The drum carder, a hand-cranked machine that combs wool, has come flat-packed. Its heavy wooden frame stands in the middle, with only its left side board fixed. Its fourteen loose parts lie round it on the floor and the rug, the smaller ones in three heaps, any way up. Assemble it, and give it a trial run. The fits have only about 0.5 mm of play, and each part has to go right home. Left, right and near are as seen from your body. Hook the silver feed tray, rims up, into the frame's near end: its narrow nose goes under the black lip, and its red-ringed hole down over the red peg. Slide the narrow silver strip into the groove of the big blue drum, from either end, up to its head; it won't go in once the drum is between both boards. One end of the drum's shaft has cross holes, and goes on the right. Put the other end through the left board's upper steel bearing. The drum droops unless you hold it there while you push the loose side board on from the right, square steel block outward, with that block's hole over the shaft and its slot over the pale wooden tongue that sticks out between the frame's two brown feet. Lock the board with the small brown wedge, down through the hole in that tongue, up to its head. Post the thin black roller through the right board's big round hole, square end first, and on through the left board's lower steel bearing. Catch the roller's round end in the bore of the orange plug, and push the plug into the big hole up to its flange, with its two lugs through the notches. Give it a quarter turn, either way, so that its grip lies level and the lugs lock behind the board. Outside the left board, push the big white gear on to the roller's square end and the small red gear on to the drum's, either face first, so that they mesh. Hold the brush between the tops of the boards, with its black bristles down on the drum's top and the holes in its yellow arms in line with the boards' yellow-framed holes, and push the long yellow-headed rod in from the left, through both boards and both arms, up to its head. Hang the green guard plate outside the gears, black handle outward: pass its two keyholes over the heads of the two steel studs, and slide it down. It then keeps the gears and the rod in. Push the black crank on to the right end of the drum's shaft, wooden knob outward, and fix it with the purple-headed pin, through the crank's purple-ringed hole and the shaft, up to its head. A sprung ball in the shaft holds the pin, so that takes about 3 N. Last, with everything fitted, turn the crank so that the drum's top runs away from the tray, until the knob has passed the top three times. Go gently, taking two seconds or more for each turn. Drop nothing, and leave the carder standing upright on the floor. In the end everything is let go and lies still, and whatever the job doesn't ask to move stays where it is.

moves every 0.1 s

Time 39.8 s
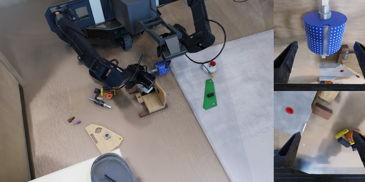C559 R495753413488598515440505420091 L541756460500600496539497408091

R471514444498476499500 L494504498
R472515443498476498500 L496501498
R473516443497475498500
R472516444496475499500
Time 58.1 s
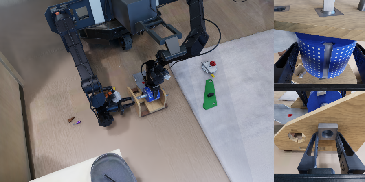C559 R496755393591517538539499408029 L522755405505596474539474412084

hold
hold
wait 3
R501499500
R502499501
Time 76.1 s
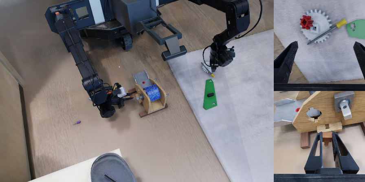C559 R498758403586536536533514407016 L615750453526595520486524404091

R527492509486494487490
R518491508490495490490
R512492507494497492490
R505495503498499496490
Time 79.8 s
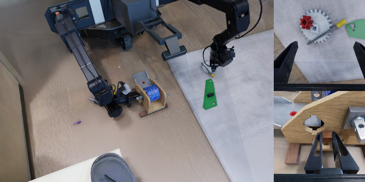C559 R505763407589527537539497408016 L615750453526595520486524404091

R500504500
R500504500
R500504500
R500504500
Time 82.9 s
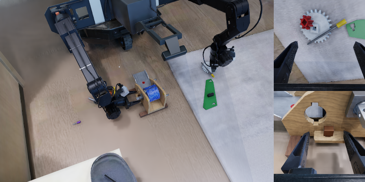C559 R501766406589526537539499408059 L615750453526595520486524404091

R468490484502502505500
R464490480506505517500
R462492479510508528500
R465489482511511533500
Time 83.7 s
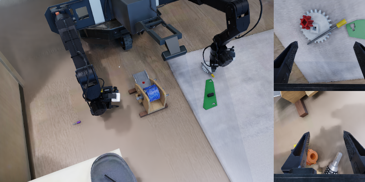C559 R474759396559576527492538408059 L615750453526595520486524404091

R457482498507520532500
R456480502505519530500
R456479504504518528500
R462480505503515522500
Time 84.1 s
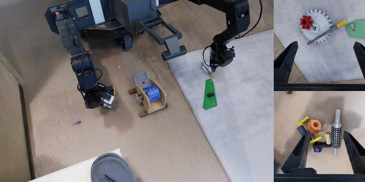C559 R457753396530593521454533418059 L615750453526595520486524404091

R468481505502512518500
R477486504501508513500
R484489503500505509500
R492494502500503505500
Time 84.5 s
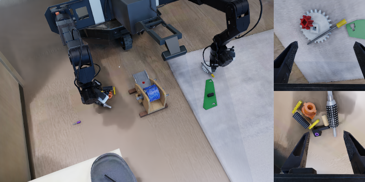C559 R449748397517597520441526424059 L615750453526595520486524404091

R496497501
hold
hold
R501505499499498502485
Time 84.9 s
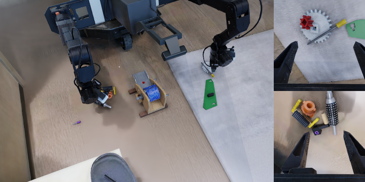C559 R448748397514597519440523424053 L615750453526595520486524404091

R502511498498496504485
R506519498496493507491
R507525499495490510500
R513527500495489511500
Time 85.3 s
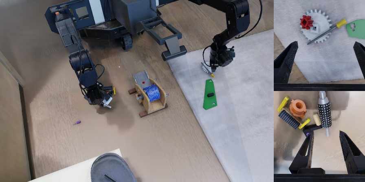C559 R448755396499599514445511417045 L615750453526595520486524404091

R516528501494489511500
R517523502495490509500
R516518503496491508500
R513511502497493505500
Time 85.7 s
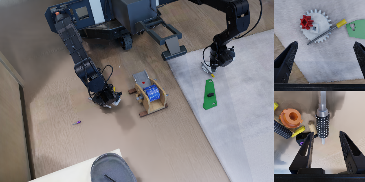C559 R453763396484599505456498410045 L615750453526595520486524404091

R511507503498495503500
R506504501
R504502500
hold
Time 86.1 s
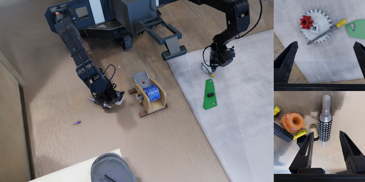C559 R455764397482598503459496409045 L615750453526595520486524404091

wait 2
R499508500499500500500
R497515501498500501500
R496521503
R495523502499500500500
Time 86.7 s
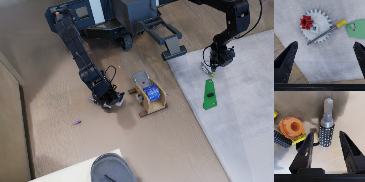C559 R454769397482598502459494409045 L615750453526595520486524404091

R496520500
R496516500
R497512500
R498510499
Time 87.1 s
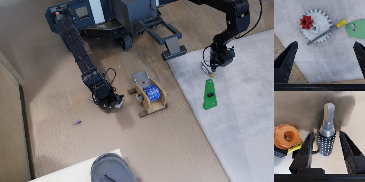C559 R453775397481598501459493409045 L615750453526595520486524404091

R499506499
R499503500
hold
hold
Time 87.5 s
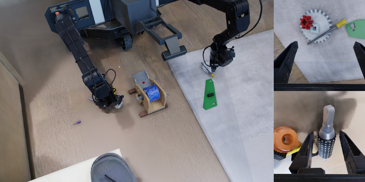C559 R453776397482598501459493409045 L615750453526595520486524404091

R499500501500500500473
R500500500500500500473
R500500500500500500484
R499500500500500500489
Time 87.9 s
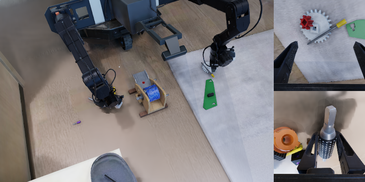C559 R453776397482598500459493409030 L615750453526595520486524404091

R499500501500500500489
R500500500500500500489
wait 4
R500492499
R501484499
R505474495499498499490
R510468490499497498490
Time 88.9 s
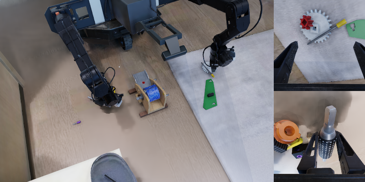C559 R453770396482598500460493409030 L615750453526595520486524404091

R516471478500485499490
R520476467501475500490
R524488463501470501490
R525497464502468501490
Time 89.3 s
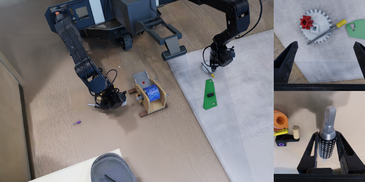C559 R460763386482598497497496400030 L615750453526595520486524404091

R527510473503472500490
R527519479502475499490
R525521486502480498490
R522518490502485498490
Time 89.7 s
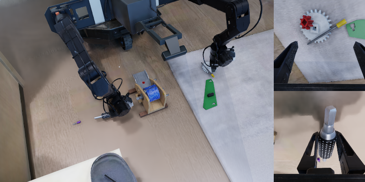C559 R468770379484599495530500405030 L615750453526595520486524404091

R517510491501489499490
R512504492500492500490
R507501495500496500490
R504499497
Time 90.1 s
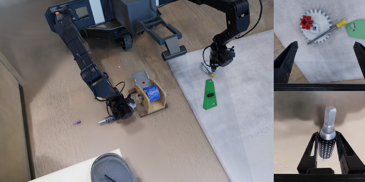C559 R472772376485599494539500408030 L615750453526595520486524404091

R502499499
R502499500
R502499500
R502499500
R502499500
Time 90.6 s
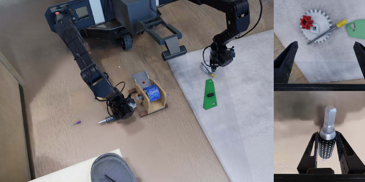C559 R472772376485599494539500408030 L615750453526595520486524404091

hold
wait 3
R500504499
R499508499501501500490
R499510500
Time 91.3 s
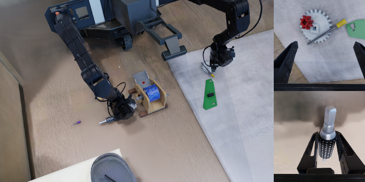C559 R473773376485599494539501408030 L615750453526595520486524404091

R498509500
R499507500
R498506500
R498504500
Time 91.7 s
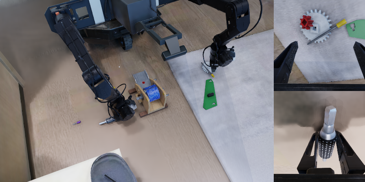C559 R473775376484599495539501408030 L615750453526595520486524404091

R499503500
hold
hold
hold
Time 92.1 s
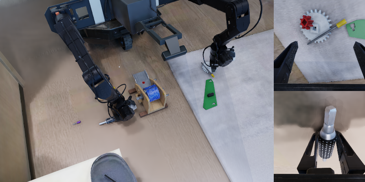C559 R473776376484599494539501408030 L615750453526595520486524404091

hold
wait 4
R500500500500500500514
R499500500500500500514
R499500500500500500511
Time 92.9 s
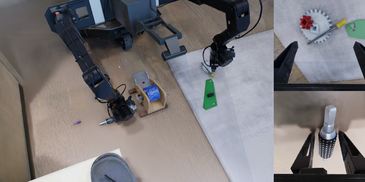C559 R472776376484599495539501408042 L615750453526595520486524404091

hold
hold
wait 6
R502491500
R503482501
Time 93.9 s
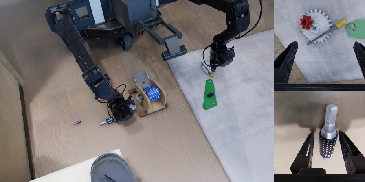C559 R472775376484599495539502408043 L615750453526595520486524404091

R504472501500502499500
R504468500499505499500
R496472499500516497500
R490477499500527495500
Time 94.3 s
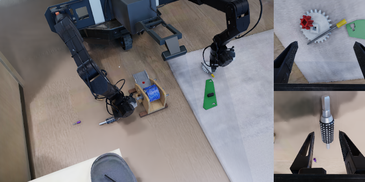C559 R473764376488599497523500403043 L615750453526595520486524404091

R482482497500533496500
R479485495500536496500
R477488494499537497500
R476490493499537498500
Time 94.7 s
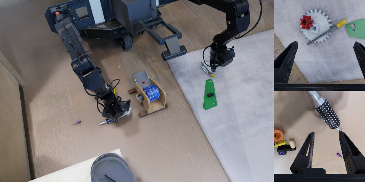C559 R466759375494600502470500404043 L615750453526595520486524404091

R476493492499537498500
R475494491499538499500
R475496491499538499500
R476497491499537499500
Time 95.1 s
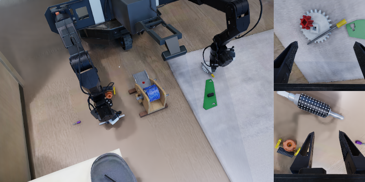C559 R456758372499600504420502440043 L615750453526595520486524404091

R477501491500537499500
R478503492501538499500
R480505491502537498500
R482507491503537496500
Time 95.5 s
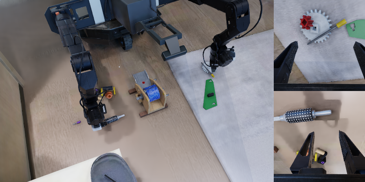C559 R450758369506600506402507484043 L615750453526595520486524404091

R485510492505537495500
R487512492506536495500
R491513494509535494500
R493513495510535493500
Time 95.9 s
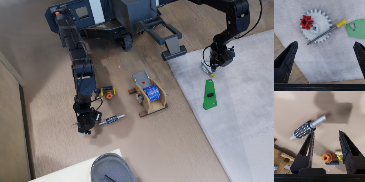C559 R447762367520597511408515537043 L615750453526595520486524404091

R495512497512535492500
R496511498514534492500
R497508498515531493500
R497505498515529493500
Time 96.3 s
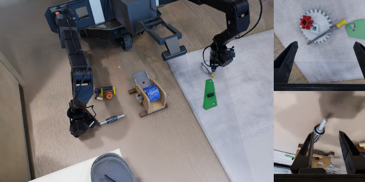C559 R447765366538591517439511578043 L615750453526595520486524404091

R496502497513524495500
R494500497510520497500
R495498497507514499500
R496498498505509500500
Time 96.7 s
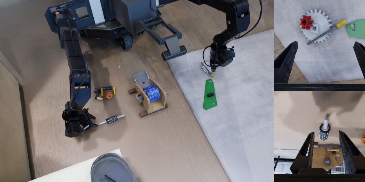C559 R446765365546587518461502592043 L615750453526595520486524404091

R497500499503505500500
R498501499
hold
hold
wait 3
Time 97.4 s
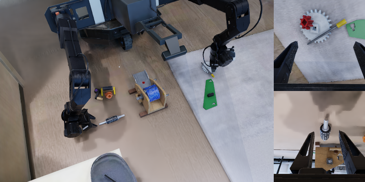C559 R445765365547587518463500593043 L615750453526595520486524404091

R504507502501499500481
R508514503502498501481
R512519505503499501489
R513520505
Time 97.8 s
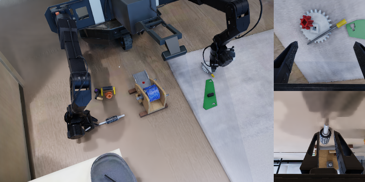C559 R448769366546587521463497593025 L615750453526595520486524404091

R512518505
R510515504
R508512503
R507509502
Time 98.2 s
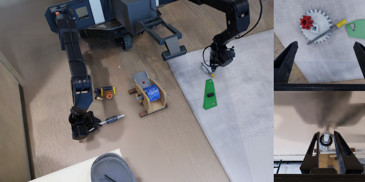C559 R451775367546586521463497593025 L615750453526595520486524404091

R504505501
R503502501
hold
hold
